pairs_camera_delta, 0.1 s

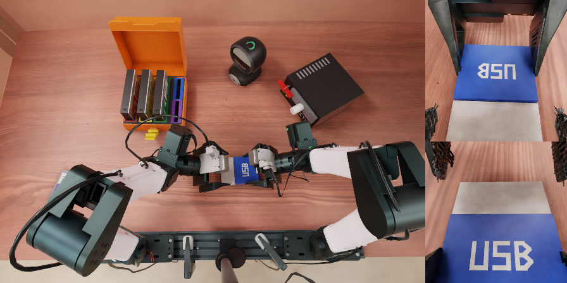R 108 85 773, -83 22 52, -4 -94 33, 82. L 35 80 748, 85 14 50, 3 95 -32, 91. Camera 787, -2 -31 -95

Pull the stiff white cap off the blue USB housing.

R: rotation rx=+0.1 ry=+0.1 rz=+0.0 grip=-41 | L: position x=+0 y=+3 z=+7 rotation rx=-0.2 ry=-0.3 rz=-0.1 grip=+1
